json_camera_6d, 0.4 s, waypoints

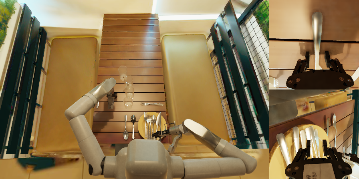R 150 335 1085, -71 39 58, -70 -40 -59, 26. L -188 69 1289, -2 39 92, -100 5 -4, 33. Camera 1231, 1 -39 -92
{"right": {"position": [0.150, 0.335, 1.085], "rotation": [0.002, 0.830, -0.558, -0.702, -0.396, -0.591], "gripper": 0.026}, "left": {"position": [-0.188, 0.069, 1.289], "rotation": [0.067, 0.918, -0.392, -0.998, 0.054, -0.043], "gripper": 0.033}}

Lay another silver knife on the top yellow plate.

{"right": {"position": [0.150, 0.335, 1.085], "rotation": [0.002, 0.830, -0.558, -0.702, -0.396, -0.592], "gripper": 0.026}, "left": {"position": [-0.188, 0.069, 1.293], "rotation": [0.070, 0.917, -0.392, -0.997, 0.057, -0.043], "gripper": 0.033}}
